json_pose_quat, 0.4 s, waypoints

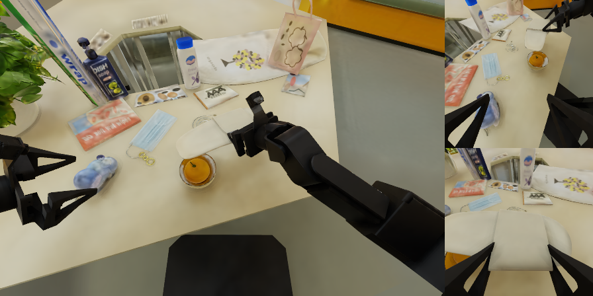R 514 -31 145, 65 47 -59, 56 -82 -3, 80. L 353 315 207, 55 -55 -62, -70 -71 2, 99. Base. Camera 219 23 549, 50 0 -86, 0 -100 0
{"right": {"position": [0.514, -0.031, 0.145], "rotation": [0.149, -0.854, -0.256, -0.428], "gripper": 0.080}, "left": {"position": [0.353, 0.315, 0.207], "rotation": [0.171, 0.836, -0.337, 0.398], "gripper": 0.099}, "base": [0.000, 0.000, 0.000]}

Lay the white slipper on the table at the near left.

{"right": {"position": [0.504, -0.006, 0.165], "rotation": [0.237, -0.776, -0.417, -0.409], "gripper": 0.039}, "left": {"position": [0.404, 0.215, 0.207], "rotation": [0.234, 0.759, -0.472, 0.383]}, "base": [0.000, 0.000, -0.001]}
